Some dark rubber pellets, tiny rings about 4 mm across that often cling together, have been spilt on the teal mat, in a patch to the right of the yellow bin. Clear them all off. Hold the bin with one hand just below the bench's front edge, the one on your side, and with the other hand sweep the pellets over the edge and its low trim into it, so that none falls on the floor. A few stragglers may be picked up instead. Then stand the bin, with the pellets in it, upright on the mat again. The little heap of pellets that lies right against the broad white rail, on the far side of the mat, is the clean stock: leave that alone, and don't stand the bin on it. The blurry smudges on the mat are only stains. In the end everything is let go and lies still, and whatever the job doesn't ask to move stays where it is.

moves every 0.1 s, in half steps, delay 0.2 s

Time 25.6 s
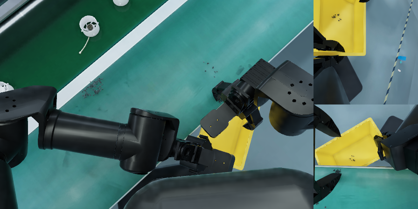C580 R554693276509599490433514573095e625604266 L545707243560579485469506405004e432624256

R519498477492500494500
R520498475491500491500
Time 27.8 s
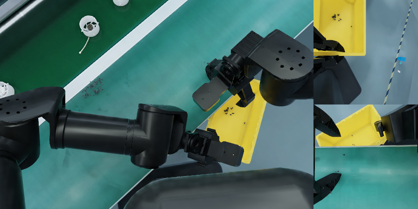C580 R550693291509599491433513573095e620604271 L550707247560579485469506405004e436627255

R536504457
R534504458
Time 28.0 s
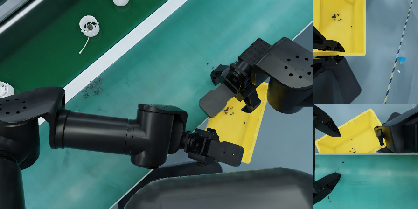C580 R554693287509599490433513573095e623603268 L550707247560579485469506405004e436627255

R531502463494502498500
R525500468493502495500
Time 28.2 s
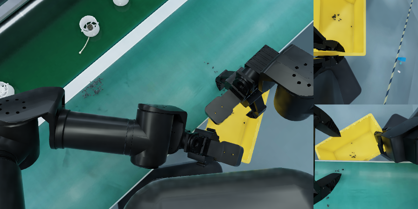C580 R557693283509599491433513573095e626602265 L550707247560579485469506405004e436627255

R521498473492500494500
R518496474492500494500 Le499510492
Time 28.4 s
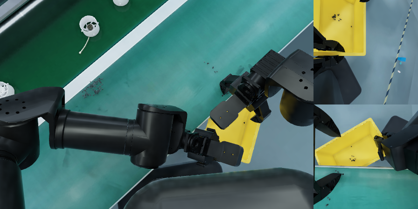C580 R559693281509599489433514573095e628601263 L550707247560579485469506405004e436627255

R519496477492500494500 Le497510490
R519498477493500493500
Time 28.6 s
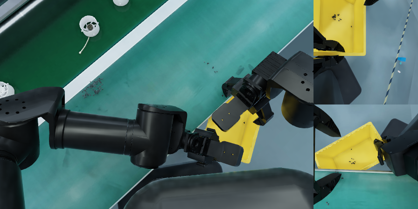C580 R561693279511599487433517573095e629600263 L550707247560579485469506405004e435627255

R498478506
R477456533502500501500
